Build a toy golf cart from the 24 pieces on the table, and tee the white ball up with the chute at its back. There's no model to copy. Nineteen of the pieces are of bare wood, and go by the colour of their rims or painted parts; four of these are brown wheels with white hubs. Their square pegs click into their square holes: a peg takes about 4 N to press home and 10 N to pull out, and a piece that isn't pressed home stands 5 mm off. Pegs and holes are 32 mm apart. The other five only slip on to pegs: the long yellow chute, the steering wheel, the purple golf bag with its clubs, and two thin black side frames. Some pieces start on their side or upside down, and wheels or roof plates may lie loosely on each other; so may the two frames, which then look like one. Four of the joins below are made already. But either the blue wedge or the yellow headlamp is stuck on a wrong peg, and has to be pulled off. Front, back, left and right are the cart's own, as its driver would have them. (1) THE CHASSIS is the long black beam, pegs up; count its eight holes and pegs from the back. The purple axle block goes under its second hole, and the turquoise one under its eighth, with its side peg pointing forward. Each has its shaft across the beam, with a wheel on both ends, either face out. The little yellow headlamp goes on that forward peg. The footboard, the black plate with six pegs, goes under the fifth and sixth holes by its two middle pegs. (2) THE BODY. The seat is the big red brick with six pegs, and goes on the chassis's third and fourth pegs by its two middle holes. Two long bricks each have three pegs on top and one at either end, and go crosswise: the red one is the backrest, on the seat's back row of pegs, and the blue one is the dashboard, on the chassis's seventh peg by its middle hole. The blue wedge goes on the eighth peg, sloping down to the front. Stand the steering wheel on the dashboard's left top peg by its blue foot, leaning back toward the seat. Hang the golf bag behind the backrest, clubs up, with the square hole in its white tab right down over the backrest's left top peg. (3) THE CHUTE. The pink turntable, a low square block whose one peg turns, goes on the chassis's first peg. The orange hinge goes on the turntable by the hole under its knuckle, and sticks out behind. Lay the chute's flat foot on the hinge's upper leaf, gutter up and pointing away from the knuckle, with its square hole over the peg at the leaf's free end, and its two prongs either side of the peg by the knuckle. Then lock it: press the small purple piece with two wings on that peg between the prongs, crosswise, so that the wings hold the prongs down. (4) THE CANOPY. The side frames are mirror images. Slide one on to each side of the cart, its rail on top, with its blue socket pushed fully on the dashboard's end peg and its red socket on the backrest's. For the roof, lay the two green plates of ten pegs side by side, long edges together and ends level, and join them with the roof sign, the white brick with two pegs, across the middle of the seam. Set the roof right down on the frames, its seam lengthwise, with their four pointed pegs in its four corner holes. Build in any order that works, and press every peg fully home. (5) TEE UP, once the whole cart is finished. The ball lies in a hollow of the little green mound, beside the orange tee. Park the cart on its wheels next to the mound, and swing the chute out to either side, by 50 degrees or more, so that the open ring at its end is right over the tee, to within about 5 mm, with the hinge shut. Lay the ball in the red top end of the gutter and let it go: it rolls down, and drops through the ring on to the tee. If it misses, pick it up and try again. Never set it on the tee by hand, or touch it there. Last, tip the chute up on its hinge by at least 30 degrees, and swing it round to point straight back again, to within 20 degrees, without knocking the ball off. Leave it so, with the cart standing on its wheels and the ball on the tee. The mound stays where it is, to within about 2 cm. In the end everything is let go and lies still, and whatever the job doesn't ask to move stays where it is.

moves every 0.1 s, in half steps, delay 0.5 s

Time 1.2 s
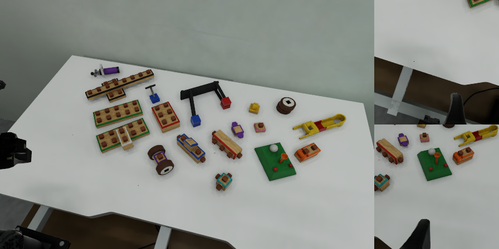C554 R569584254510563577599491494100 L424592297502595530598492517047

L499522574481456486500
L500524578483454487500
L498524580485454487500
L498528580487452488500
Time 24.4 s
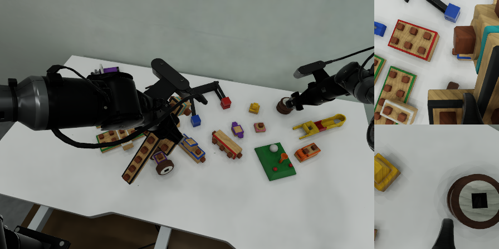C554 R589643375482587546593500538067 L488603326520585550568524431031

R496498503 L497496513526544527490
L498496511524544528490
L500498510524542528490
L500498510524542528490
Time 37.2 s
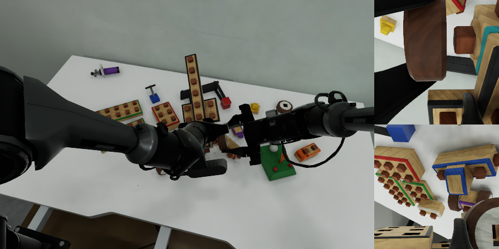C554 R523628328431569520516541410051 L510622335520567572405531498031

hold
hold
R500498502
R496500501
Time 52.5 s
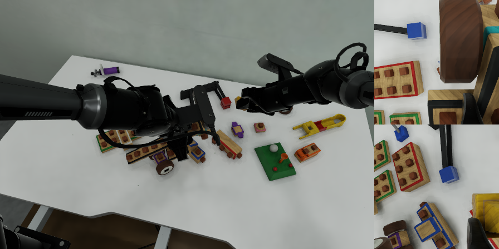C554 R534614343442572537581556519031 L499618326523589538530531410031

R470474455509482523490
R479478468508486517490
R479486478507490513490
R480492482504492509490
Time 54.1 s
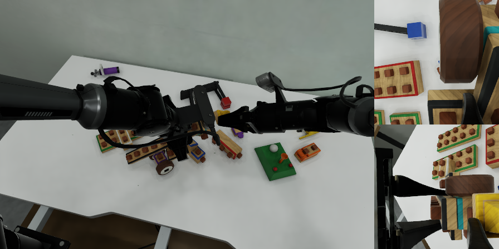C554 R521608328418549529557570543031 L499618326523589538530531410031

R492502491
R495500495
hold
hold
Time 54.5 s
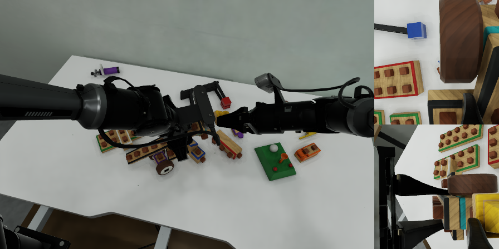C554 R520608328417548528556571543031 L499618326523589538530531410031

hold
R496506499
R492510500
R492510500
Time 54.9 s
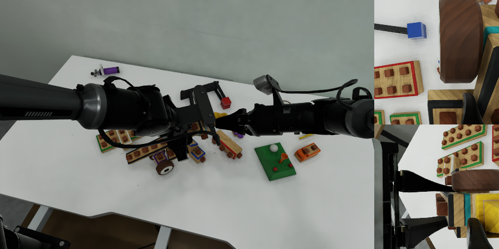C554 R519608327416547527555572543031 L499618326523589538530531410031

R494508499
R496506501
R498506502
R501504504
R503504504
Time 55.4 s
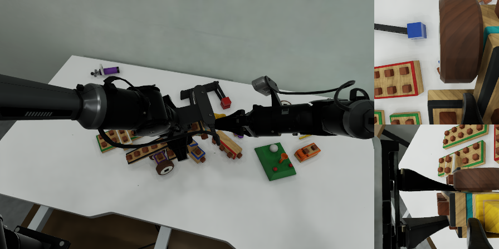C554 R518609326416547527554572544031 L499618326523589538530531410031

R503504504
R503504504
R503504504
R503502504
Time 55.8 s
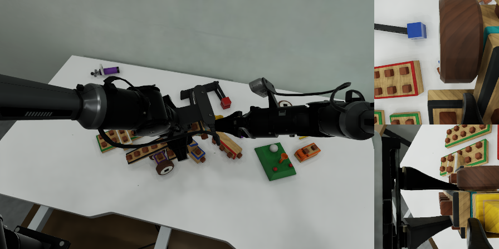C554 R517609326415547526553572544031 L499618326523589538530531410031

hold
hold
hold
R500498500
hold
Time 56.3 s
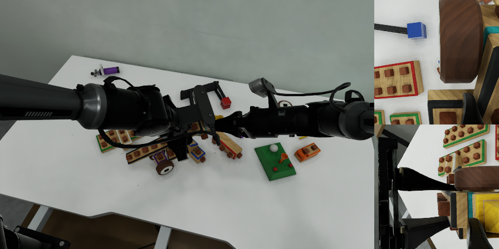C554 R517610326416547527554572543031 L499618326523589538530531410031

R498500498
R496502499
R491504498
R489506498
R493506497
R496504499
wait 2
R488512492496496501490 L517486503503502493490
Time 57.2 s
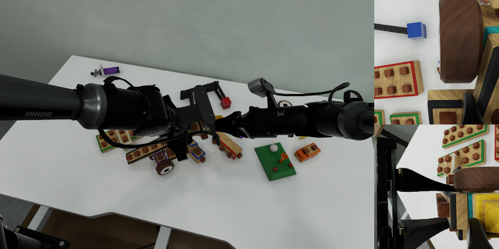C554 R517610327416547527555572543031 L499618326523590538530531410031

R478524484494494501490 L532472506508504488490
R476526480494492499490 L538464506509506484490
R476526474494490499490 L549454508510506480490
R481524475493490497490 L549456510510506480490
R483520477493492497490 L545456511510506480490
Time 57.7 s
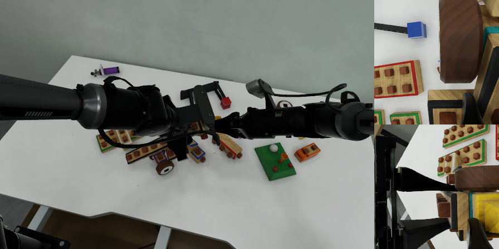C554 R516611326416547527554572543031 L498618326523590538530531410031

R488514482496494499490 L537466509509504484490
R493510487498494498490 L528474507505504487490
R496508489498496498490 L524478505506502489490
R496506491 L517484505504502491490
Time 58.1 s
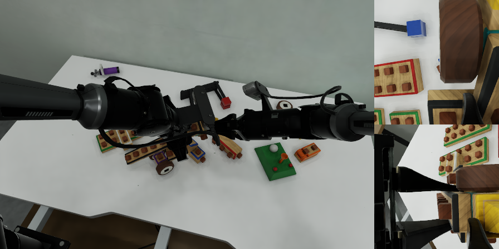C554 R515612326416547527554573543031 L498618326522590538530531410031

R499504494500498498490 L515486503503502493490
R501502496 L511490504503502495490
R504500497 L507494503
R504498499500500500490 L502498502502500498490
R506496501 L500500502500500500490
R504496501
R502496500
R502496500
R502496500
R502496500
R502496500
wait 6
R500498498502500500514
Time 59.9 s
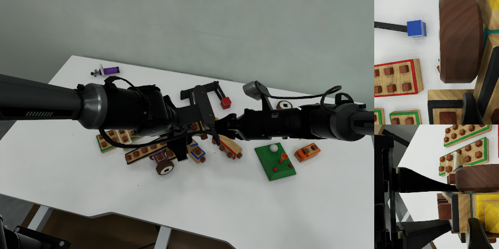C554 R515611326416547526554573542031 L498618326522590538530531410031

R500500498502500500512
R500500498502500500509
hold
hold
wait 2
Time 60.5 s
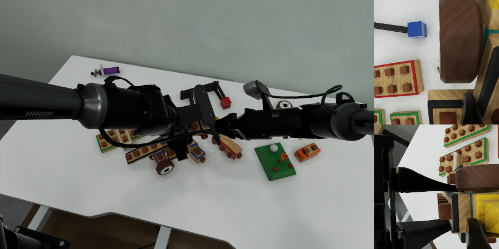C554 R515611326416547526554572543041 L499618326522590538530531410031

hold
hold
hold
R524486495500500500525 L502502500493494497490
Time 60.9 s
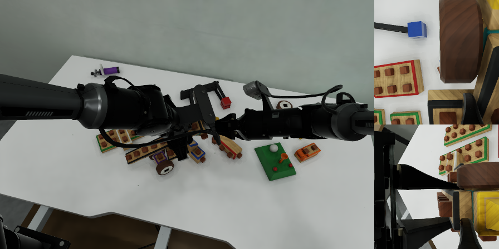C554 R515611326416547526554572544041 L499618326522590538530531410031

R548474486500500500525 L504502499486488493490
R572478485498500500513 L506500499480482492490
R583490485 L506502499476480491490
R581500486 L504502497476480493490
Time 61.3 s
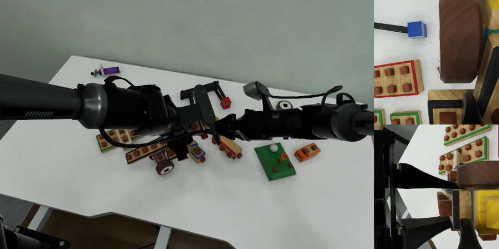C554 R515611326416547526554572544041 L499618326522590538530531410031

R575510505498500490500 L504504497476480493490
R571516526500504482500 L504502497474480493490
R563518540501506477500 L504502497476480493490
R566526554501508473500 L503502495476482493490
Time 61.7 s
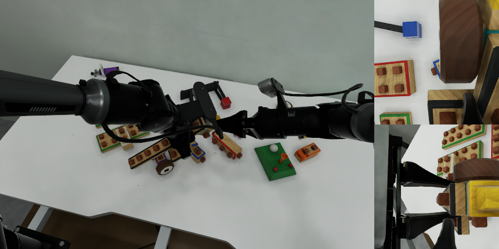C554 R527608325416547528555572543066 L500618326524592531540520411031

R567534560498510472500 L505502495476480493490
R568536562498512470500 L505502497476482491490
R570538561500514469500 L505502497476480491490
R570538563500514469500 L505502495474480491490
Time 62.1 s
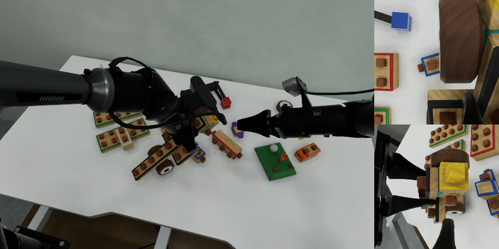C554 R536608328420552530560568543066 L501618326525594523550508414031

R570538563500514469500 L507502494474480491490
R570538563500514469500 L507502494474482491490
R572540563500514469500 L507502494476482491490
R572540563500514469500 L507500494476482491490
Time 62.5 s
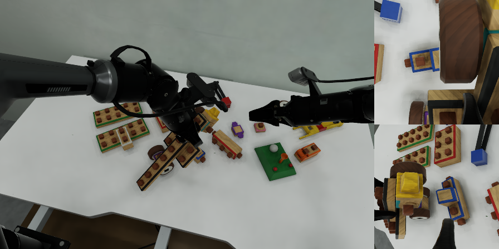C554 R547613339432564535573556540066 L502619326528595513560493420031

R572542563502514469500 L507500494474480491490
R572542563502516469500 L507500494474480491490
R572542563502516471500 L507500493474480491490
R572544563502516471500 L509500492474480491490
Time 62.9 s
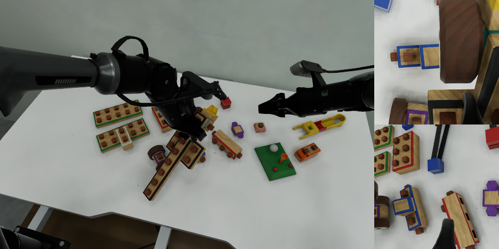C554 R557618348445573540583543536066 L504619326532595505568480429031

R572546563502514471500 L509500492472480491490
R572546561502514471500 L509500492472480491490
R571550559502514471500 L509500492471478490490
R569554557504514471500 L509498492471478490490
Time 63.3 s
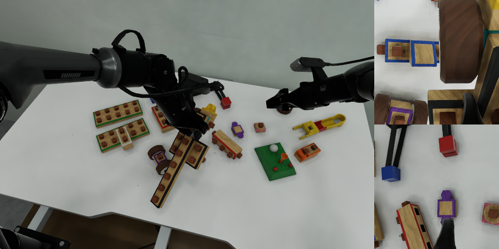C554 R565623357457580543590531532066 L505620326536593498573470438031

R565554556505514473500 L509498492473480489490
R555560548503512477500 L509498492474480491490
R543560538504508481500 L509498492476482491490
R531556530503506485500 L509496492478484492490
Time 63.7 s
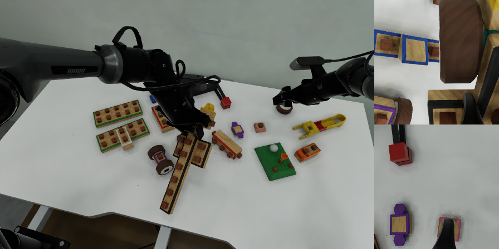C554 R576632367474585546595515526066 L506620327542590490578459453031

R526546525504506489500 L508496490480488492490
R521534522504506491500 L506496491482490493490
R516518519505504493500 L508496490476484491490
R511508516505502495500 L511498492469478488490
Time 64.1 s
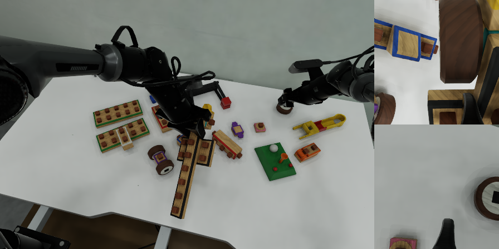C554 R583642373486587547598505521066 L507621327547587485580450467031

R509500513505502495500 L513498491462472485490
R508498511505502495500 L514500491460472486490
R508500511 L514500491458472484490
R508500509 L514502489458472484490
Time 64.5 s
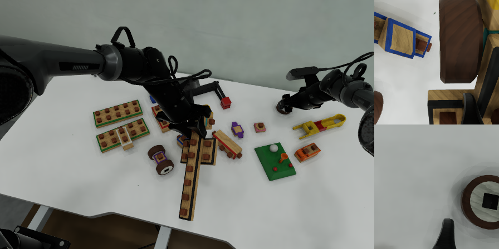C554 R586648374489587547598502519066 L508621327552583482581445478031

R506500507 L514504487462474485490
R503500505 L511506485467478486490
L511508483469480488490
L507504486476488491490
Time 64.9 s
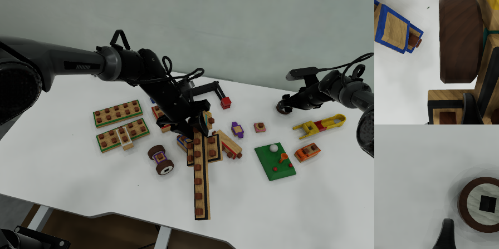C554 R586648375490587548598501519066 L510622328561576477578437501031

L503498487482494493490
L501496485489498494490
L501494485491500496490
L503494483491502496490
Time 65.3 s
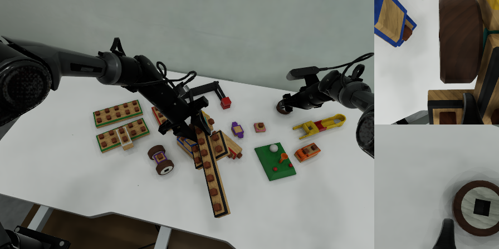C554 R587648376491587549598499518066 L511624328568569476573435519031

L501494485491502498490
L502494487493502497490
L500496492
L501498496
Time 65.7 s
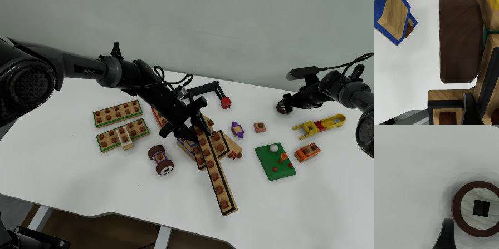C554 R587648376492587549598499518066 L512625328570567476571434525031

hold
hold
hold
R495514507498498502500
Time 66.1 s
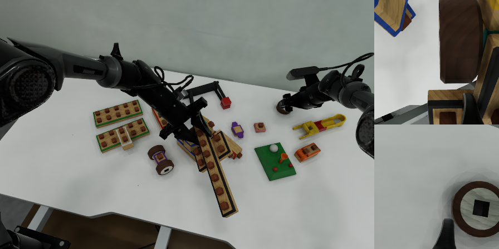C554 R587648376492587549598499518066 L512624326571565473571434526031

R490524512498496502500
R488530513498494502500
R488524502496494503500
R490520502496496501500
R493516504
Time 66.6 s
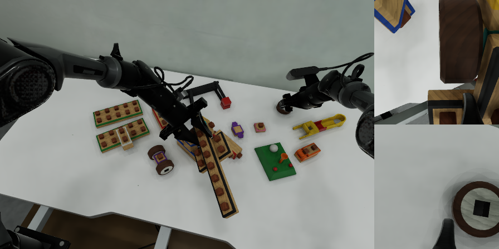C554 R587648377492586550598499518066 L512624326571565473571434526031

R493516506
R495518503
R496518503
R496518503
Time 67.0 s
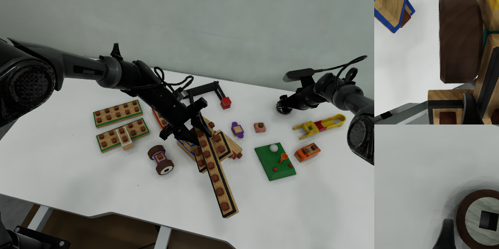C554 R586652379491586550598499520066 L512624326571565473571434526031

R496514501
R495508497
R497504495
R497502495
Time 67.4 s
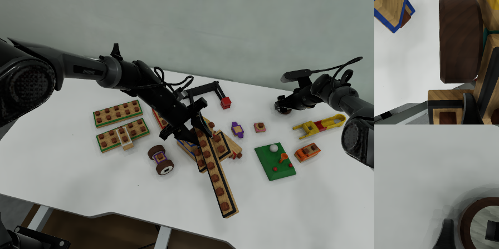C554 R586654381490586550598499520066 L512624326571565473571434526031

R497502495
R497502495
R497502496
hold
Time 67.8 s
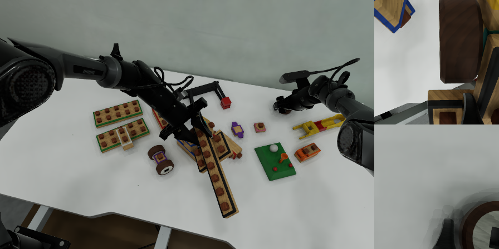C554 R585656381490586550598499520066 L512624326571565473571434526031

hold
hold
R500500498500500500460
R500500500500500500460
